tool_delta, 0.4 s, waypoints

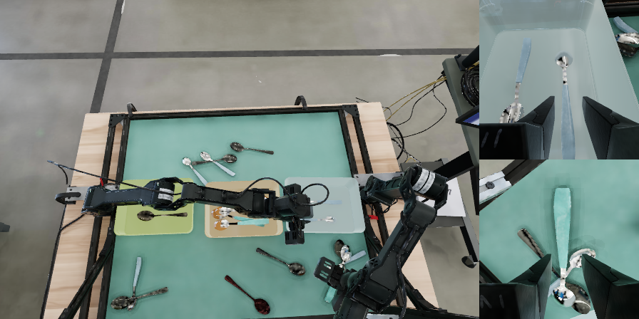R 297 911 -4, 2 100 2, -87 1 49, 27. L 219 932 193, 75 66 -1, -2 1 -100, 25. Camera 988, 0 92 40, 100 0 0

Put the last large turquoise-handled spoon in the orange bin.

R500500504500500500501 L501500492500500500505
